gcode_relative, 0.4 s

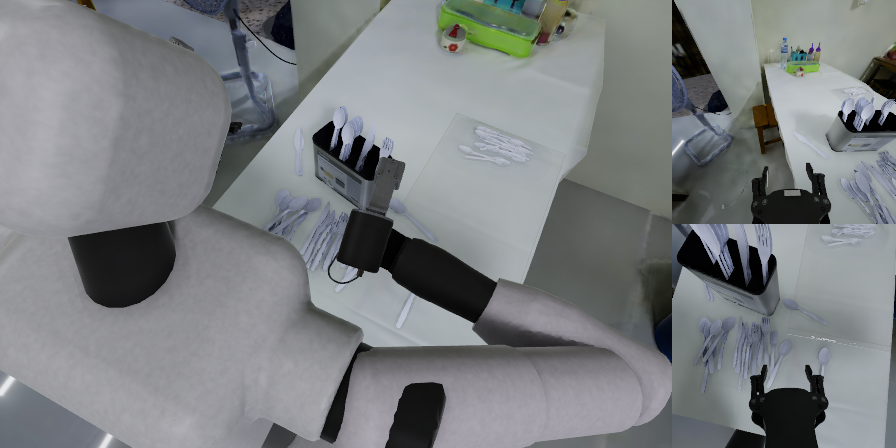R 323 -111 114, 44 8 -89, 9 -99 -4, 70. L 465 314 146, 77 -24 -59, -28 -96 3, 70. Camera -64 -215 839, 47 22 -85, 43 -90 0

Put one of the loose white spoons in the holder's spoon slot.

T1 G91 G1 X-17.2 Y12.9 Z-10.2 A-0.6 B3.4 C-6.2 S70.4
